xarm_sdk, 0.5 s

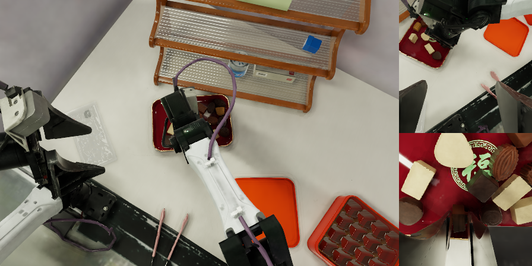R 297 122 22, 29 26 -92, 65 -76 -1, 17. L 135 213 319, 70 -56 -44, -51 -83 24, 86. Camera 150 -2 761, 23 14 -96, 51 -86 0
right.set_servo_cartesian([297.5, 122.5, 21.5, -179.6, -23.0, 40.4])
right.set_gripper_position(172)
left.set_servo_cartesian([134.6, 212.7, 318.7, 151.5, -59.9, -6.2])
left.set_gripper_position(850)

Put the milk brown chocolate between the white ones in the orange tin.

right.set_servo_cartesian([298.2, 123.8, 24.7, -179.2, -23.3, 40.3])
right.set_gripper_position(115)
left.set_servo_cartesian([134.4, 212.5, 318.4, 151.5, -59.9, -6.2])
